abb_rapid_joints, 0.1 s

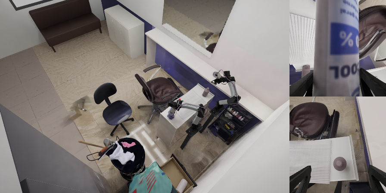R joints -31 61 81 -72 -23 -20, 242 -300 608, 69 4 -72, -3 -100 -8, 88. L joints 29 90 79 -71 34 -83, 311 293 483, 39 -43 -81, 90 38 22, 61. Camera -263 1209 2139, 45 -35 -82, -61 -79 0
T_ROB_R: MoveAbsJ [-31.3,61.2,81.4,-72.0,-23.0,-19.8], vmax, fine, tool0;
T_ROB_R: g_MoveTo 88.4;
T_ROB_L: MoveAbsJ [28.8,89.9,79.3,-70.6,34.4,-83.1], vmax, fine, tool0;
T_ROB_L: g_MoveTo 60.8;

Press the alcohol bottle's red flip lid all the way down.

T_ROB_R: MoveAbsJ [-41.0,60.1,79.8,-70.9,-11.5,-10.4], vmax, fine, tool0;
T_ROB_R: g_MoveTo 89.6;
T_ROB_L: MoveAbsJ [41.9,87.2,75.4,-69.8,20.9,-73.4], vmax, fine, tool0;
T_ROB_L: g_MoveTo 19.8;
